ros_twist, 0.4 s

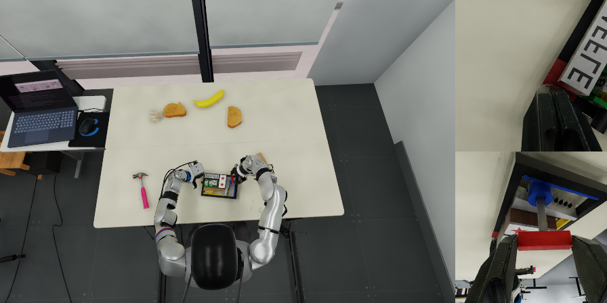R 309 -77 90, -15 44 -89, -98 -18 7, 44. L 358 67 24, 26 -63 -74, -93 -36 -2, 0. Camera 68 -35 1104, 35 -2 -94, -7 -100 0

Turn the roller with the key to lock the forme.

right_twist: {linear: {x: -0.002, y: -0.003, z: 0.000}, angular: {x: -0.01, y: 0.02, z: 0.00}}
right_gripper: {position: 0.032}
left_twist: {linear: {x: 0.000, y: 0.000, z: 0.000}, angular: {x: 0.00, y: 0.00, z: 0.00}}
left_gripper: {position: 0.000}
